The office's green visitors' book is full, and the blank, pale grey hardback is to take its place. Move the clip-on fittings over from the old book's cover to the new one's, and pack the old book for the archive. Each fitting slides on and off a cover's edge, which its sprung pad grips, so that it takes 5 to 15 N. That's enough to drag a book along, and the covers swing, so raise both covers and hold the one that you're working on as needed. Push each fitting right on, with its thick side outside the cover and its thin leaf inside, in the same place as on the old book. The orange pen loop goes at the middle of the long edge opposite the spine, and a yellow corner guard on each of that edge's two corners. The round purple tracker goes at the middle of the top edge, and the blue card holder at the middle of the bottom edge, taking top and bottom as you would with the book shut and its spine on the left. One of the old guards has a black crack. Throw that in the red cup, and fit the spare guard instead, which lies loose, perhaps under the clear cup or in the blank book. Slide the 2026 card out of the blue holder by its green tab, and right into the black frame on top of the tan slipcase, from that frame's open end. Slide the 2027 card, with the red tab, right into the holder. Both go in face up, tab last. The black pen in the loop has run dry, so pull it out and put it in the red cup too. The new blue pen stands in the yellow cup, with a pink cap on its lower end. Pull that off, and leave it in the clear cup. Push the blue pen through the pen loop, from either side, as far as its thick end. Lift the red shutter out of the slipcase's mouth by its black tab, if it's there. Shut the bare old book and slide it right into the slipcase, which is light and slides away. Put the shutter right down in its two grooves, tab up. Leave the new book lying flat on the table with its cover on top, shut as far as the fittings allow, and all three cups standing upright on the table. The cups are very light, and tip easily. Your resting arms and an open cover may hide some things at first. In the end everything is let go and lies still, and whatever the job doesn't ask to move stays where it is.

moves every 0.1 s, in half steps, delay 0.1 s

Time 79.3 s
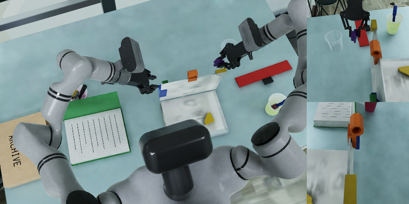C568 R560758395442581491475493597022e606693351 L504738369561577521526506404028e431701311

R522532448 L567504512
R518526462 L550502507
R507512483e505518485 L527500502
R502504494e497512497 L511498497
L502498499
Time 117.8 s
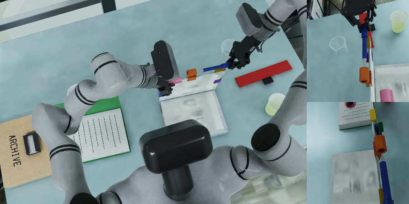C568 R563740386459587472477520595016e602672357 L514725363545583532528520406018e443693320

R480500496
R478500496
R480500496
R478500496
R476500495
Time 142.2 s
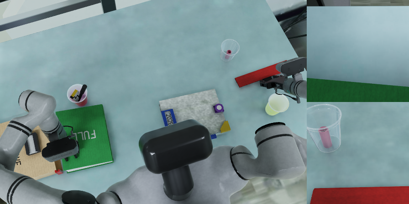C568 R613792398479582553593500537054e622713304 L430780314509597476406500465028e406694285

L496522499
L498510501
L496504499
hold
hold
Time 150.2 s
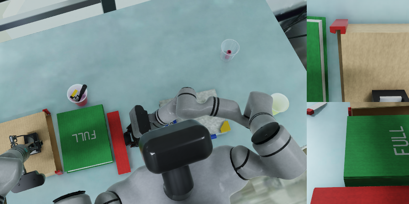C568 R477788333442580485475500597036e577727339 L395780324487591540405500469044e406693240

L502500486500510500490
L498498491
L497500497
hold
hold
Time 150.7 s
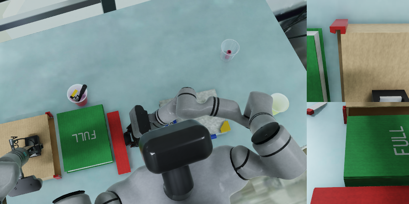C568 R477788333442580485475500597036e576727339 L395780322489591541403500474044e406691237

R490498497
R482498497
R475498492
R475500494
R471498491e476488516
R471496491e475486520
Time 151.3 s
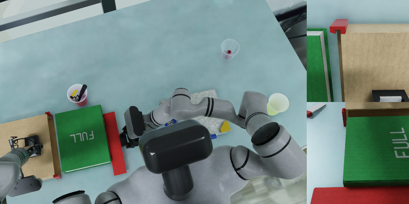C568 R473788332443581485475501597036e572727339 L395780322489591541403500474044e406691237

R473496494
R473498494
R471496491
R469496491e473486515
R471496491e473482519
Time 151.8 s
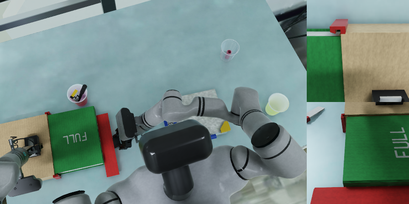C568 R467788330443581485475501597036e566725342 L395780322489591541403500474044e406691237

R473496494
R484498497
R493496496
R496496499
R496498499
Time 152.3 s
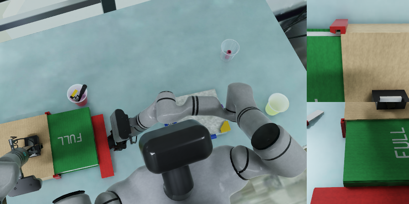C568 R463788330443580485475500597036e561723343 L395780322489591541403500474044e406691237

R496498499
R497498497
R499496498
R498498499
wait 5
R479498485
R460500473501500502490
R447498461500498506490
R444500456498498508490e457490497
R446502450498494508490e457482504
R450500451500490508490
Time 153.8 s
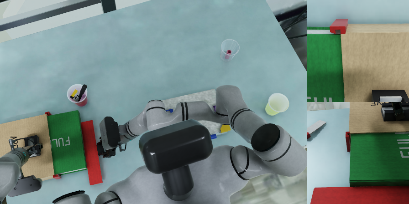C568 R452788322440578484475500597035e554722342 L395780322489591541403500474044e406691237

R453500454498478508490
R456500459496466507490
R447498474496476505490e436458504
R440498476495484503490e427456493
R450494479499490504490
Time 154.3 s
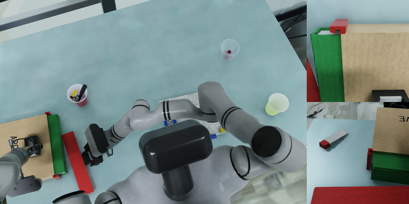C568 R438789314440574470454499589035e540715341 L395780322489591541403500474044e406691237

R462494480
R475498486
R479496494
R491498495
R497498497
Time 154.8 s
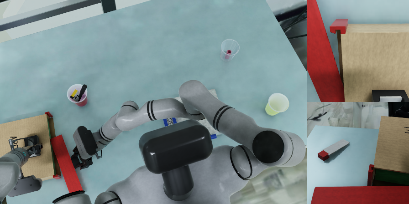C568 R432789311440574469454499589035e531708339 L395780322489591541404500474044e406691237

hold
hold
R497498497
R495498496
R496500499
hold
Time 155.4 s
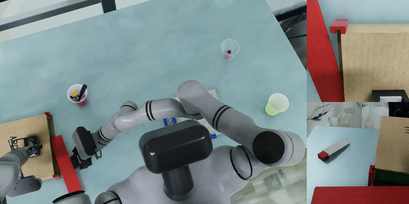C568 R432789311440574469454500589035e530707339 L395780322489591541404500474044e406691237

hold
hold
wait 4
R516498503
R535498509
R544502520502506494490
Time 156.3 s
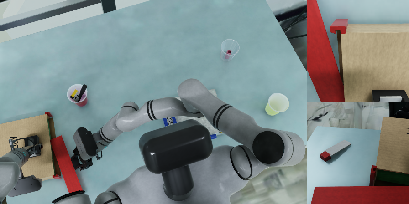C568 R434789311440573468453500588035e530705341 L395780322489591541403500474044e406691238

R542504527503514490490
R524500524506520487490 L497500503500494500490
R510498524508524486490e460430500 L495500509500490500490
R501496517512518489490 L495500511500490500490
R504502514511516491490 L495500511500488500490
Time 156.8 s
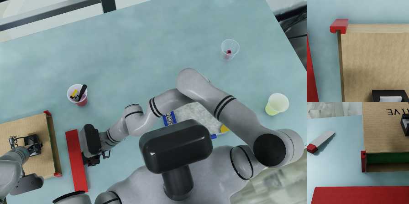C568 R440789315443580481472503596035e529695346 L395780323488590541405501470044e406692238

R503510509508508494490e496512493 L496500507498492499490
R503518503e512536495
R505518504
R505510504
R503504503
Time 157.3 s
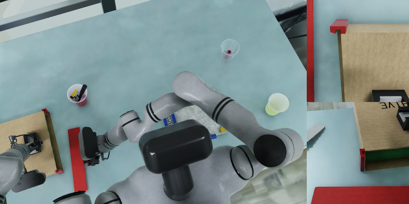C568 R441791317445583487477500597035e527696345 L394780324486591540406501466044e405694240

R503502503
R503502503
R503502503
R503502503
R503502503
R502502501
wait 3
R500502500500500500520 L498500499499500502517
R500502500500502500520 L498500499499500502517
R500500500500502500517 L500500500502502501515
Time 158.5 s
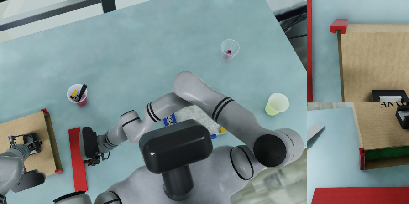C568 R441792317445583487478500597044e528696345 L394780324486591539406500465051e405693240

R502500501 L504500501
R516480503e519496518 L507480490
R529460507 L510458482
R556448528500498500500 L534466479487520515500
R581444543 L558482480476538532500
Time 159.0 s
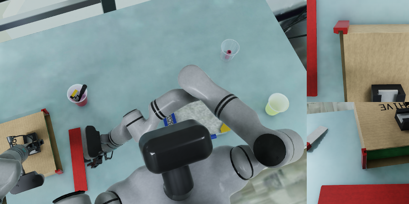C568 R446786316446583486477501597054e533694349 L396775322485591539405498468060e405691241

R600448562502500501500e613482568 L576494496471552539500
R610456565501498502500e633490559 L578504505466560542500
R615462568500500500500 L586508513463562539500
R614460566502500501500 L589506517462562536500
R612458563501500502500e635456516 L593508516457562531500
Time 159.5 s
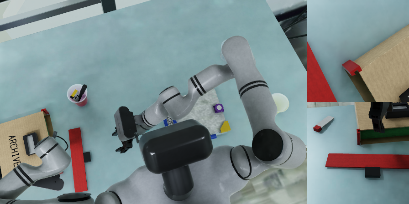C568 R472774328445582484473501596054e560685363 L414776318467592520410463521060e404696267

R615460562e640452501 L594510514454562528500
R617460563498502499500 L595510510451562525500
R615458562 L596512506447560522500
R614456564496506501500e632464450 L593512503449556518500e622492614
R616458558496504501500e630486435 L589512502447552515500e625482592
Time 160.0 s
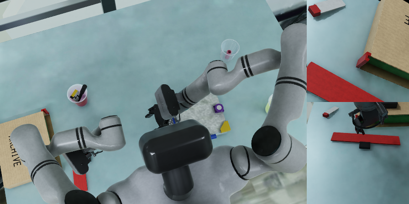C568 R503761344444581482466498594054e595670359 L438780319449586498451472582060e429704306

R623466556494506498500 L574508504455542509500
R622464554496504499500 L565508501463534505500
R618464552496502499500 L545508497472524504500
R613464549 L534506498480518502500e556482521
R596468542496502499500 L519504499489510501500e534474519
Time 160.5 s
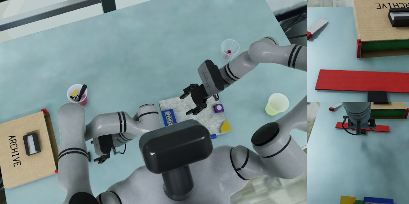C568 R530752356444580480465499594054e616667345 L450781320441580488476497597060e449702318

R582474533e524496470 L510500501
R556480523e517504480
R540488514
R519494508
R507498504 Le505492504
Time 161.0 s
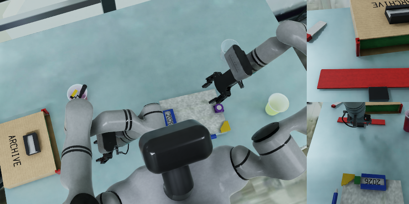C568 R546747363444580479466500594054e621665339 L452781320441580487479500598060e453699320

Le503492503
hold
hold
hold
L481512494500500500494
L464524489502500501495
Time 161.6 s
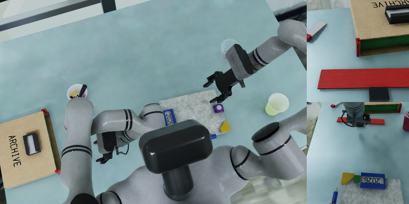C568 R546747363444580479466501594054e621665339 L451782319441580487480500598059e452698320

L458530487
L464530489
L473526492
L479524494
L483524495e483530480
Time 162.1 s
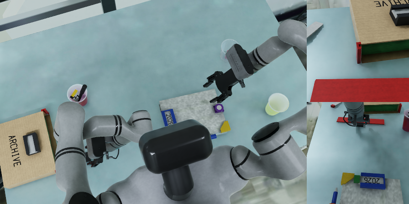C568 R546747363444580479466501594054e621665339 L443788317441580488479499598056e446701318

L483522495e484534478
L492514493
L497506497
hold
hold
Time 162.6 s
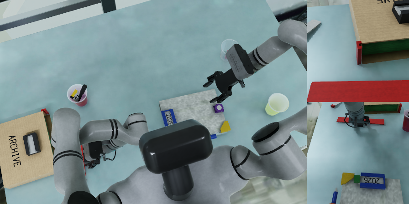C568 R546747363444580479466501594054e621665339 L440792317441580488479499598056e443705315

hold
L501500498498500499460
L501500498498500499460
L500500500500500500460
L500500500500500500466
L500500500500500500466
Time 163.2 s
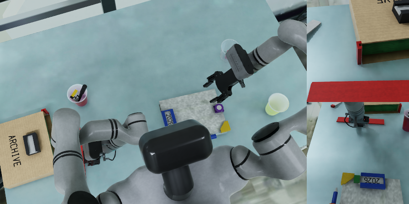C568 R546747363444580479466501594054e621665339 L440792317441580488479500598035e443704315

L500500500500500500466
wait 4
L500474500
L500450500
L489426507517478507490
L480412511532454512490
L471418514543440515490
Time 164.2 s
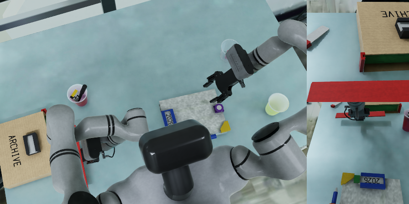C568 R546747363444580479466501594054e621665339 L440781317441579487467491594035e441700316

L466430517551430518490
L466436517552428520490e483448509
L464436516554428521490e486440512
L466438521556430521490
L465442519556430521490
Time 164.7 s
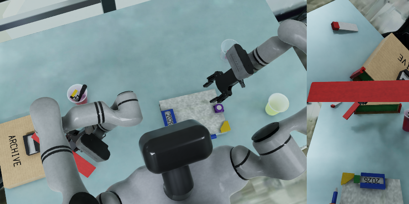C568 R546747363444580479466501594054e621665339 L432763321437576484425446539035e436690318

L468454517556430521490
L466464517556430521490e491458503
L468478517558432522490e493458504
L469484520558432522490
L468500517558434522490
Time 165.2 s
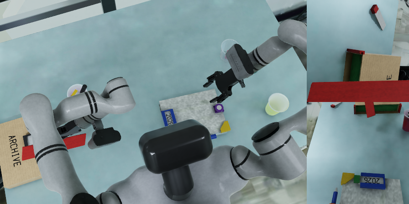C568 R546747363444580479466501594054e621665339 L423754325433572481440433455035e433683318

L466508517560434524490
L469516514560434524490e503496503
L471520514560434524490e507494504
L471518519558438522490
L472518517558442524490
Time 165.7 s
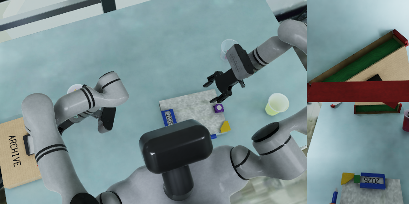C568 R546747363444580479466501594054e621665339 L414758330430568478506475403035e433684318

L476524510546452520490
L483530507535464515490
L491534503519482508490e511510503
L498536499e511508503
L504520501
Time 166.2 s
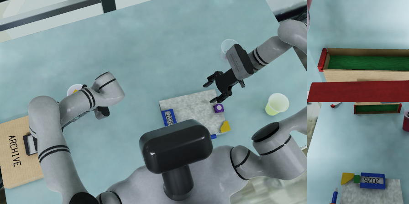C568 R546747363444580479466501594054e621665339 L410764332429566477534504406035e434688318

L502506501
hold
hold
L498506499
L498512499501498498490
L501512498
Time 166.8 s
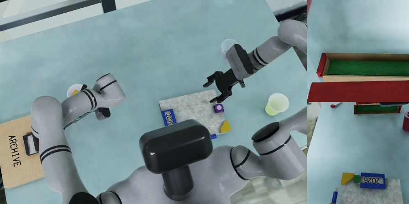C568 R546747363444580479466501594054e621665339 L410767332429567477534504406035e435689318

L499512498
L499514498
L499512498
L494508498
L490504497
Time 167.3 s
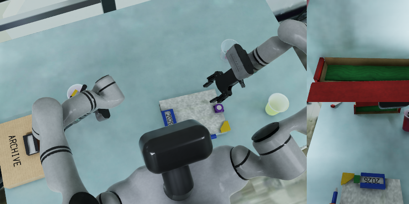C568 R546747363444580479466501594054e621665339 L410770332430567477535504406035e435690317

L494500492
L499500489
L504500487
L504500487499500498490
L502504494495500496490
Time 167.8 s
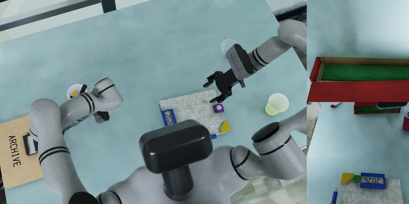C568 R546747363444580479466501594054e621665339 L409770330430567477534504406035e434691317

L498508499494500498490
L501512502494500498490
L501514504
L501508502
L502508501
